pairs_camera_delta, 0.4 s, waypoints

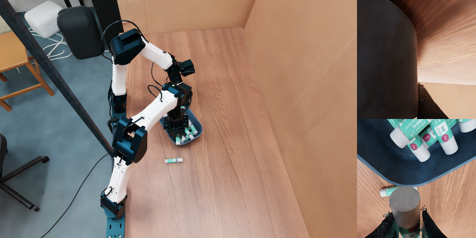R -2 73 1010, 12 72 68, 99 -6 -12, 18. L 40 -63 1164, 35 91 23, 82 -42 39, 4. Camera 1034, -1 -50 -87

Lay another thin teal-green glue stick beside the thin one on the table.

R: position x=-10 y=+46 z=-41 rotation rx=+9.4 ry=+14.0 rz=+44.2 grip=-5 | L: position x=-2 y=+3 z=+3 rotation rx=+0.5 ry=-0.3 rz=+0.6 grip=-4
